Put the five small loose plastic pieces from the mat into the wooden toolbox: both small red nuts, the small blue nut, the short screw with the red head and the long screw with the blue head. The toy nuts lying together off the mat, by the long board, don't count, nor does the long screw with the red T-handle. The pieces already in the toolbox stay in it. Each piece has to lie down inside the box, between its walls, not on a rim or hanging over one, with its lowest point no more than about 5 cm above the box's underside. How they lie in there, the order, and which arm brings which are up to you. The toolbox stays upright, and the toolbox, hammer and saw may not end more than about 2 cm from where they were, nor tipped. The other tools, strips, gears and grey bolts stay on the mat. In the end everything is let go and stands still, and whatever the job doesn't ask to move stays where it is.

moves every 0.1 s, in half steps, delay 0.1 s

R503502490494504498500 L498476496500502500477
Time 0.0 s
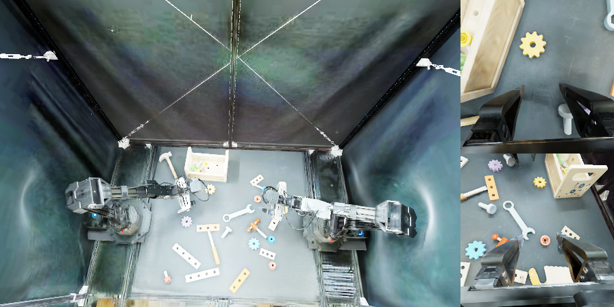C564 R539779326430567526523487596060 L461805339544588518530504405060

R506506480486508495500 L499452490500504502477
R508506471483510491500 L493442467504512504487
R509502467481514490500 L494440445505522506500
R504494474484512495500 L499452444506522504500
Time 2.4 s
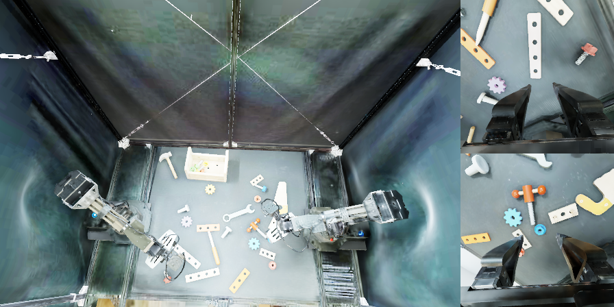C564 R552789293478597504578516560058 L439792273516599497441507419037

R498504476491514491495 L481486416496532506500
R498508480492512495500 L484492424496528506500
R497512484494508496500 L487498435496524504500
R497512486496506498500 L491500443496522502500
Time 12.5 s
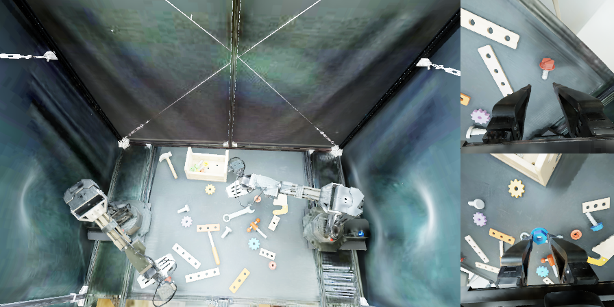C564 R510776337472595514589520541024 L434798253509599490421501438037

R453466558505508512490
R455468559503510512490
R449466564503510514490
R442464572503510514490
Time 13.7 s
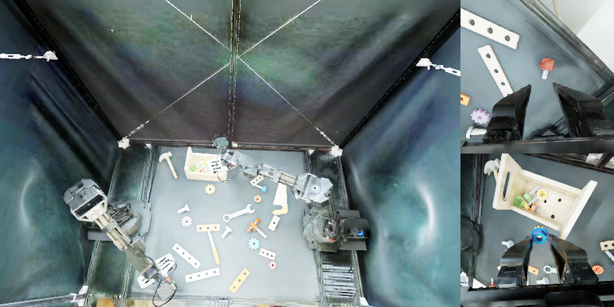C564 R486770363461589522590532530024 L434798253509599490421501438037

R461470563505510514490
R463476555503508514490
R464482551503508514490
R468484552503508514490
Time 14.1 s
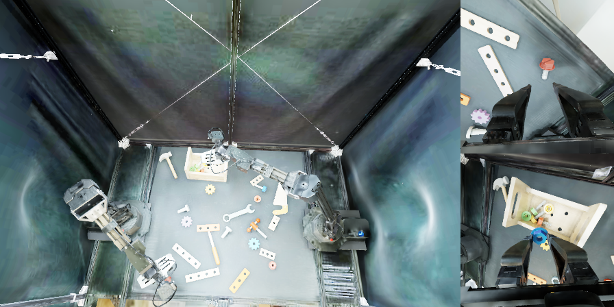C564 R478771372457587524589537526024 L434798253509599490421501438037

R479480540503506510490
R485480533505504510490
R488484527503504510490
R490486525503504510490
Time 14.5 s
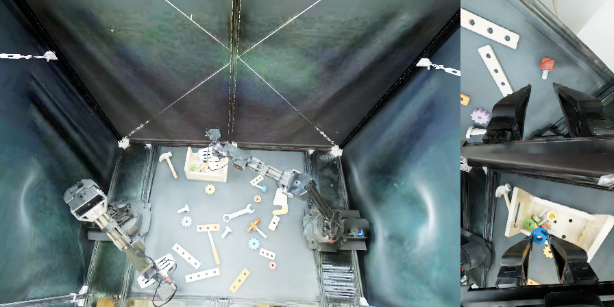C564 R475773376456586525589539524024 L434798253509599490421501438037

R490486523503504508490
R494476524505504508490
R496478522505504508490
R496478522505502508490
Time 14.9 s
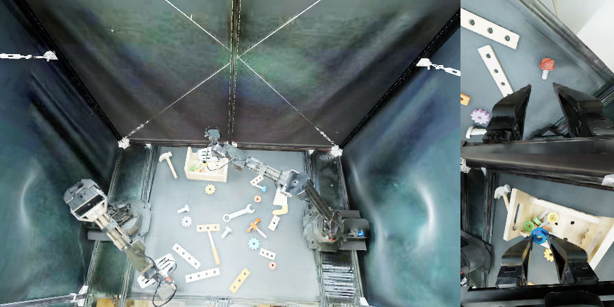C564 R474776377455586525589540523024 L434798253509599490421501438037

R498484520504502506490
R501488518502504506490
R503486518504504506490
R501480516504502506490
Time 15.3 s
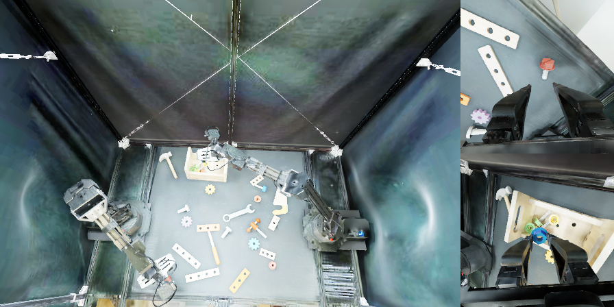C564 R473776378454585526588541523023 L434798253509599490421501438037

R503480514
R503476514
R503476514
R503476514
R503478514
R503476514
R503478512
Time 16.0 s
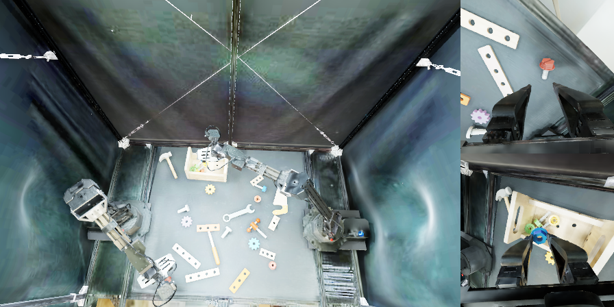C564 R473777378454585526588541523023 L434798253509599490421501438037

R499478508
R500480504
R500480502
R498480500
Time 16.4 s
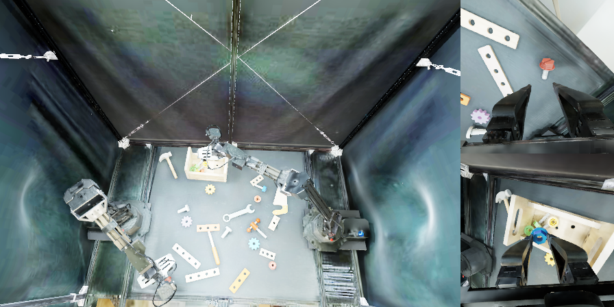C564 R473777379453584527588542522023 L434798253509599490421501438037

R498480500
R498480500
R498480500
R500482500
R498480500
R498482500
R498480500
R500480502
R498480500
R498482500
R498482500
R498482500
R498482500
R500484500
R498488500
R500490500
R498490500
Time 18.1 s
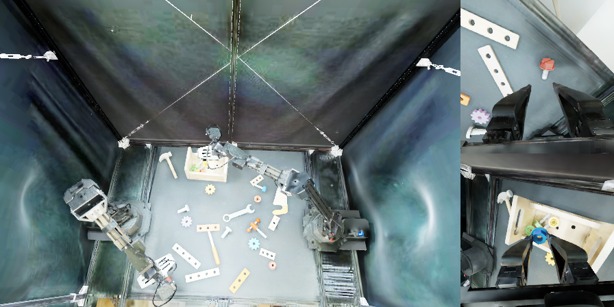C564 R473776379453584527588542523023 L434798253509599490421501438037

R498490500
R498494500 L500506498500502502500
R500492502 L500510496
R500494502 L500514496
R500494502 L500518494502504502500
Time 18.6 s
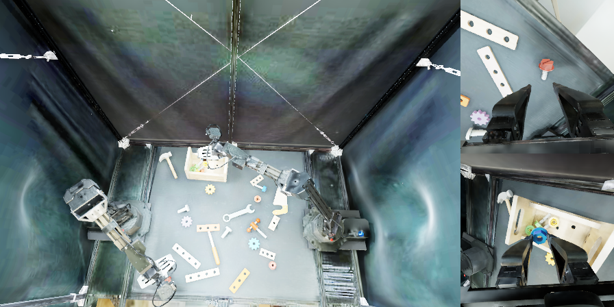C564 R473775379453584527588542523023 L434798253509599490421501439037

R498492500 L498520496
R498494500 L498520496
R500494502 L496520494502504504500
R498494500 L496522494502504504500
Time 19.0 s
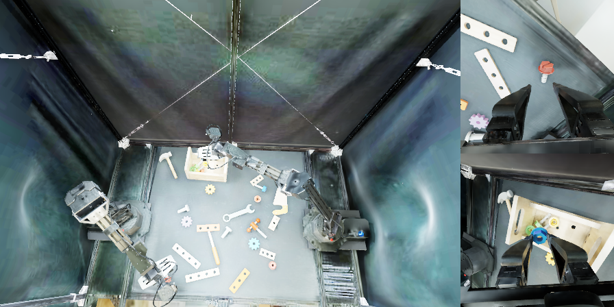C564 R473775379453584527588542523023 L434800252508599490420500440037

R500496502 L494520496502504504500
R500496502 L496520496
R498496500 L496522498504502504500
R500496502 L496520500
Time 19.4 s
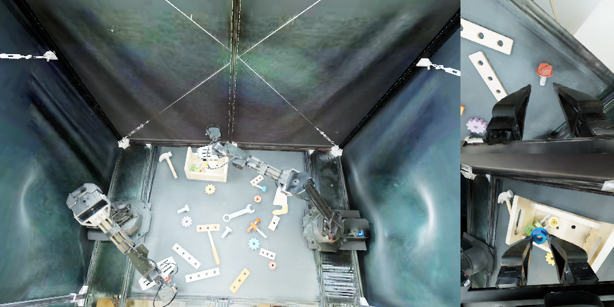C564 R473775379453584527588542523023 L434803251507599490419499441037

R498496500 L496522502504502504500
R500496502 L496522500
R498496500 L496520502504502504500
R498496500 L496522504506502504500
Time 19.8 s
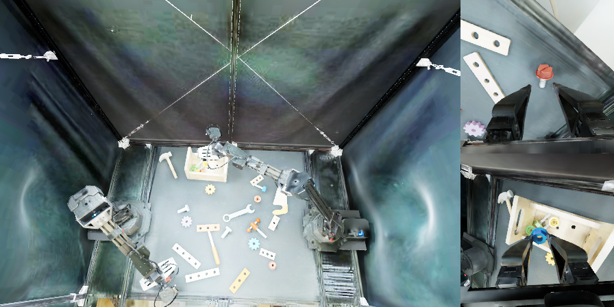C564 R473775379453584527588542523023 L434805251506599491419499441037

R498496500 L496522504506500504500
R500496502 L496520504
R498496500 L498518502504502502500
R500496502 L498520504
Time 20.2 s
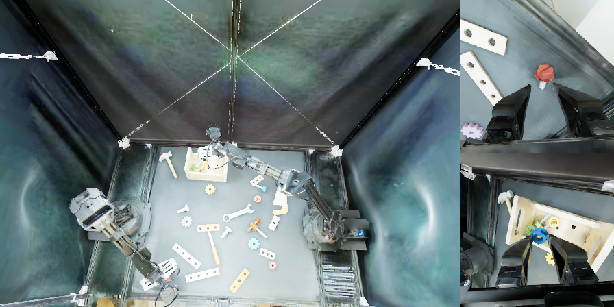C564 R473775379453584527588542523023 L433808251504600493419499441037

R500496502 L496522504504500504500
L496522504504500504500
L496522506506500504500
L496520506506500504500
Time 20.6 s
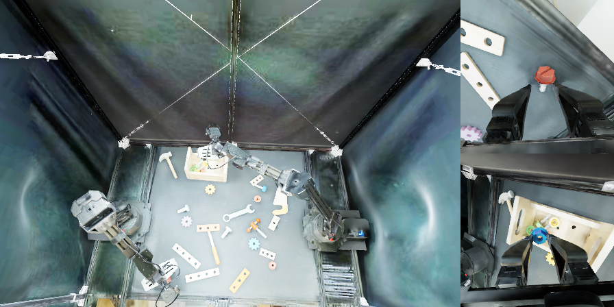C564 R473775380452584527588542523023 L433810251503600494419499441037

L496520506504500504500
L496520504
L500500500500500500500
L500500500
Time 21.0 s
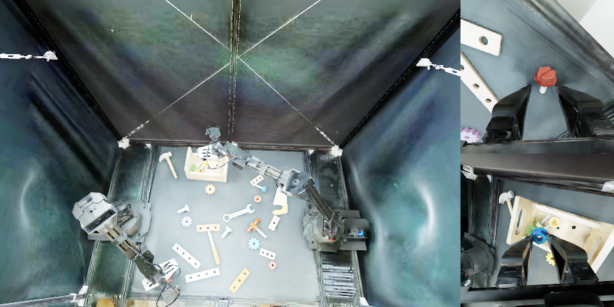C564 R473774380452584527588543523023 L433812251502600495419499441037

hold
hold
L500500500500500500464
L500500500500500500464
L500500500500500500478
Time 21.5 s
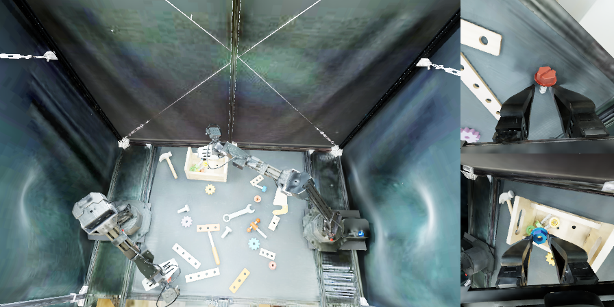C564 R473774380452584527588543523023 L433812252502600495419499441017

L500500500500500500491
L500500500500500500491
L500500500500500500491
R494512496
R487522493
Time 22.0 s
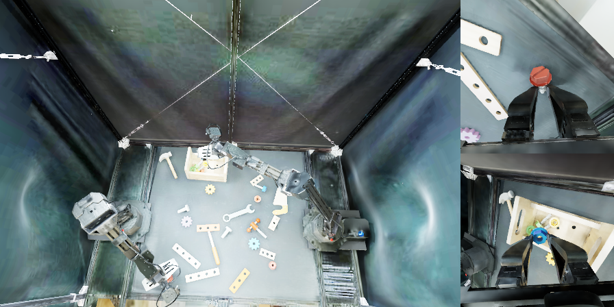C564 R473774380452583527587543523023 L433812252502600495419499441011

R477544486
R470564479
R460586473496500496490
R456594468
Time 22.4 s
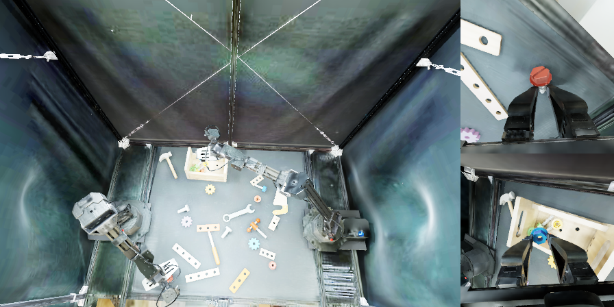C564 R470778379451583528587544523023 L433812252502600495419499441011

R464578475
R472566480
R475562484498502500490
R483560487
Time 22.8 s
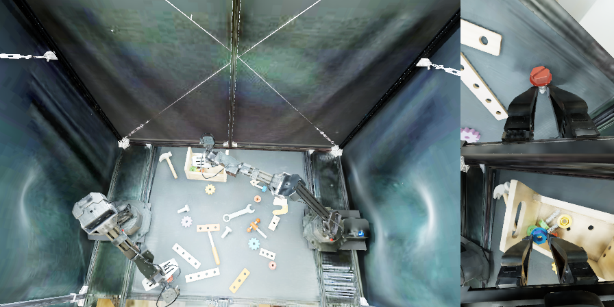C564 R465789375452583527587543523023 L433812252502600495419499441011

R489556489
R495550490
R499550488496498494490
R501542488496498494519
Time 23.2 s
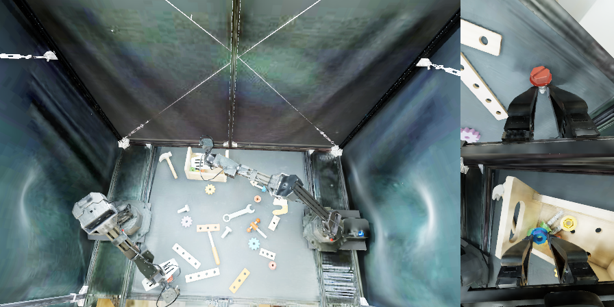C564 R463792376450582528587545522023 L433812252502600495419499441011

R501536488496500494519
R501532488498500496515
R503530488
R501530488
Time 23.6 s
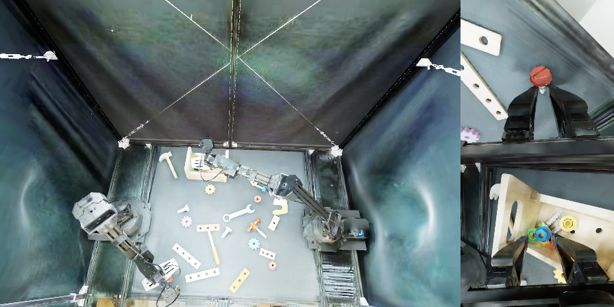C564 R463794376451582528587544522041 L433812252502600495419499441011

R501524488
R503524488
R503524488 L500488500
R501522490 L500476500
R499520488 L502448500
